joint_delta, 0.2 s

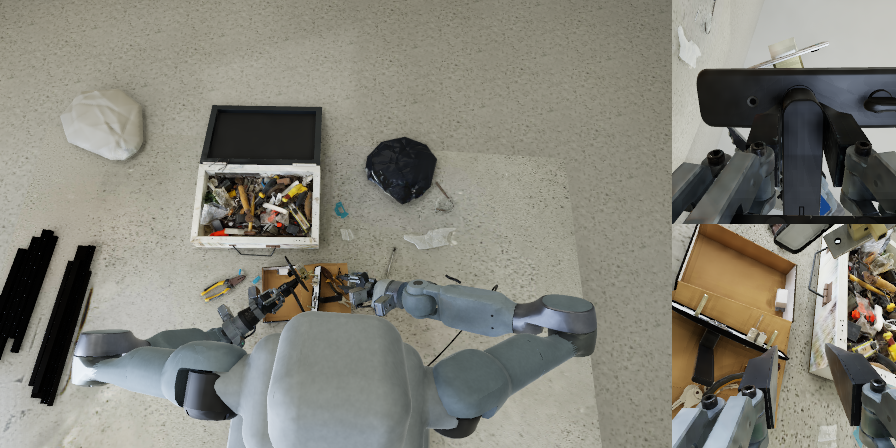R joints -11 33 -79 113 -3 -5 -2, 282 -1 227, 23 74 -63, 80 23 55, 33. L joints 60 -27 53 -89 -138 7 66, 260 140 266, 67 -75 3, 25 26 93, 22. Camera 60 12 1502, 31 1 -95, 6 -100 1

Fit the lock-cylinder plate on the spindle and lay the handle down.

R506484515505608473442507 L500500500500500500500478
